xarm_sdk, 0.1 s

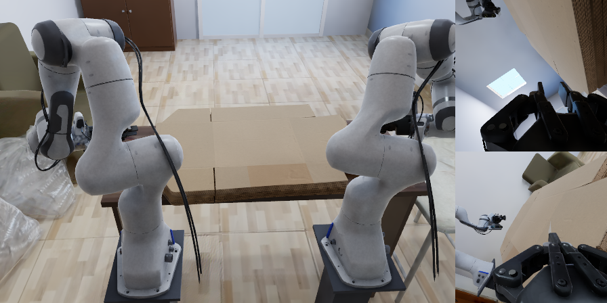R 449 -470 153, 36 92 -17, 51 -34 -79, 1. L 454 404 150, 41 -90 -14, 44 33 -84, 30. Camera -691 105 895, 80 -4 -60, -5 -100 0
right.set_servo_cartesian([448.5, -470.3, 152.7, -102.3, -36.4, -13.8])
right.set_gripper_position(10)
left.set_servo_cartesian([454.2, 403.8, 149.6, -99.2, 32.1, -160.4])
left.set_gripper_position(288)

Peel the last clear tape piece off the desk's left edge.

right.set_servo_cartesian([440.3, -567.7, 144.6, -94.6, -23.1, -27.6])
right.set_gripper_position(0)
left.set_servo_cartesian([448.8, 496.1, 138.6, -91.7, 15.8, -147.1])
left.set_gripper_position(286)
